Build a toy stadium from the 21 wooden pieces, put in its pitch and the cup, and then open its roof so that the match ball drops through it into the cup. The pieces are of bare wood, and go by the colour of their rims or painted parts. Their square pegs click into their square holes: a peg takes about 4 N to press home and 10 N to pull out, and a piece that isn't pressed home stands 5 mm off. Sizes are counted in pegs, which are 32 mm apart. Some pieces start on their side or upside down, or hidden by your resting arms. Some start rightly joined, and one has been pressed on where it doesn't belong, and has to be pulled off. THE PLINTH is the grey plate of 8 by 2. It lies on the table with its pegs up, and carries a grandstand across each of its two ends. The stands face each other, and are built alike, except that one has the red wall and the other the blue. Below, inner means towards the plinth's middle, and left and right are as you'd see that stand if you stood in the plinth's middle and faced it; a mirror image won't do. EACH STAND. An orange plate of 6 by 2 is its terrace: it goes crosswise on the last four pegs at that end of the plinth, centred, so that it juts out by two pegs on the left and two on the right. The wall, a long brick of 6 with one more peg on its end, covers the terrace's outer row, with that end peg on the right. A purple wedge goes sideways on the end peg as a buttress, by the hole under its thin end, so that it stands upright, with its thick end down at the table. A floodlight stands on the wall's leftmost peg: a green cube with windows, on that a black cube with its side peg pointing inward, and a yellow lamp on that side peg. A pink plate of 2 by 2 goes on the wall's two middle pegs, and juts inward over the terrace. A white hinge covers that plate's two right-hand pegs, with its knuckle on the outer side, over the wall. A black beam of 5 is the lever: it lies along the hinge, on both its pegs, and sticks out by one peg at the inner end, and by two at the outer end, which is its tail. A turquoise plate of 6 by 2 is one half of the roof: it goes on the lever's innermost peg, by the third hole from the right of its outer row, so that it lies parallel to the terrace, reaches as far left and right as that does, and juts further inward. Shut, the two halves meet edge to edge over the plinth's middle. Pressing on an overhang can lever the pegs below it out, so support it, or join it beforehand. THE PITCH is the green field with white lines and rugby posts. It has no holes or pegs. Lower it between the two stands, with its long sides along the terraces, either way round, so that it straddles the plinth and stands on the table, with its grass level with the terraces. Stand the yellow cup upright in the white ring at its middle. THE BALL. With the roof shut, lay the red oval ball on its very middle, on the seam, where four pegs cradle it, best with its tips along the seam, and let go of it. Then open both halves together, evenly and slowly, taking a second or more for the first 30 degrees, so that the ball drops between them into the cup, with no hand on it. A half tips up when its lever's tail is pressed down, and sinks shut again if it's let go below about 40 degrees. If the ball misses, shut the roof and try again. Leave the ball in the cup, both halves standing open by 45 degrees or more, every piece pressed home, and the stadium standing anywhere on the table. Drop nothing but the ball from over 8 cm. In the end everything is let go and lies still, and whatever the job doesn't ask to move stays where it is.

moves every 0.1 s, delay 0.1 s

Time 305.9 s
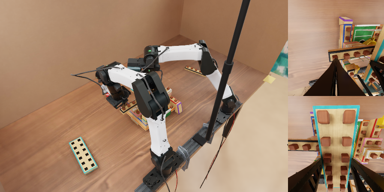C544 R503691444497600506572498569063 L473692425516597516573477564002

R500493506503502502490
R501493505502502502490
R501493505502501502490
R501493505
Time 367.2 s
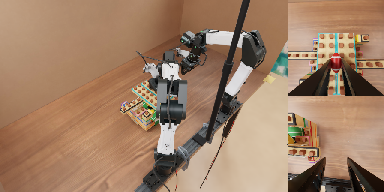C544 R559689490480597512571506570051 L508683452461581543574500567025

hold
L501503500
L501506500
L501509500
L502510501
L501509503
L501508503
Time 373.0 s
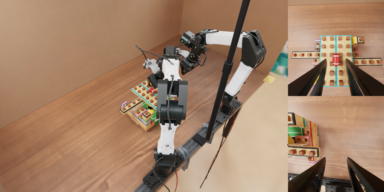C544 R559689490480597512571506570051 L509677451462582544575499567045

R464477480501502496460 L460509485487499495500
R460472475503504496460 L453513480484500494500
R464481473505507497478 L452515475482502490462
R468492473505509497500 L453519470481504487462
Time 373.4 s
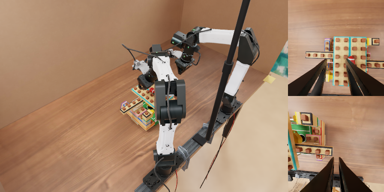C544 R548684482486598510568502573011 L495676444464588531572504570034

R485507483504509498500 L456520466484505484484
R497517494503509500500 L460519465487505482500
R504513500503507501500 L472529467490505482500
R506506499502505500500 L482540470491506483500
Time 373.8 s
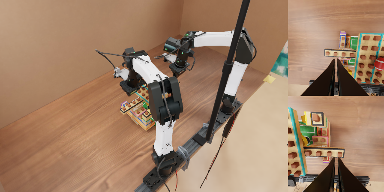C544 R543688476490599513571498570008 L478679431478596516571505570005

R501496500502503502500 L495538483495506489500
R499494501502503503500 L501533494499506494500
R499494500502502503500 L504523501500504497500
R499494500502502503500 L504517497498502497500
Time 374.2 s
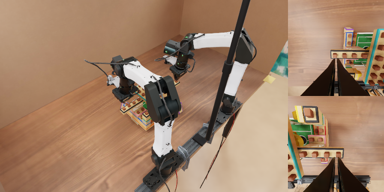C544 R544690476491599513572497569008 L474685426485598515574501568005

R500494500502502502500 L503513496498500497500
R500496500 L503512496498500497500
L503512496498500497500
L503512496498500497500
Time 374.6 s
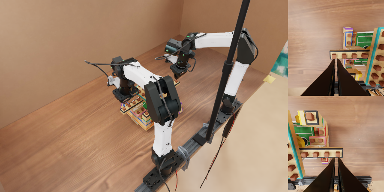C544 R544688477490598516574497567008 L474686426486598515575501566005

L502510496
L500507498
L500504499
L500503500
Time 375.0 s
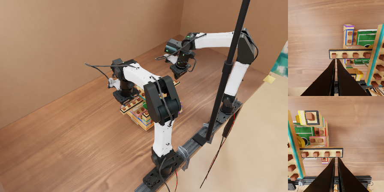C544 R544688477490598516574497567008 L475688425488598514575500566005

L500503500
L500503499
L500503500
L500502500
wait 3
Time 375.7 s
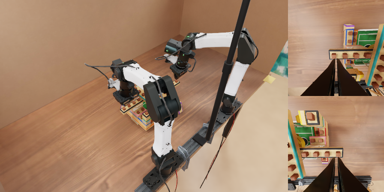C544 R544688477489598516574497567008 L475689425488598514575500566005

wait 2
R499504501 L499504500
R499507502499500501500 L499507500500499501500
R500510501 L499509499
R501510500 L500509498
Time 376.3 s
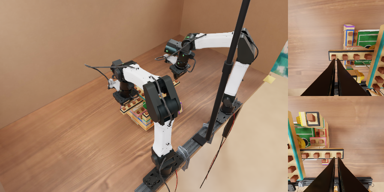C544 R544689477488598516574498567008 L475690426488598514575500566005

R502508500 L499507499
R502507501498500501500 L499506498501499499500
R502507501497500502500 L499505498502499498500
R502506501496499503500 L499504497502500497500
